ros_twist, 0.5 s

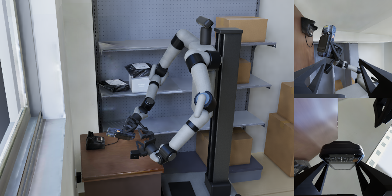R 450 156 156, 63 63 -46, -17 69 70, 69. L 377 267 194, 51 -80 32, -9 33 94, 89. Camera 494 1736 935, -10 -93 -34, -99 11 0

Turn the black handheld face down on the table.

right_twist: {linear: {x: -0.028, y: 0.026, z: 0.064}, angular: {x: 0.39, y: 0.05, z: -0.25}}
right_gripper: {position: 0.028}
left_twist: {linear: {x: 0.022, y: -0.021, z: -0.011}, angular: {x: -0.18, y: 0.10, z: 0.13}}
left_gripper: {position: 0.089}
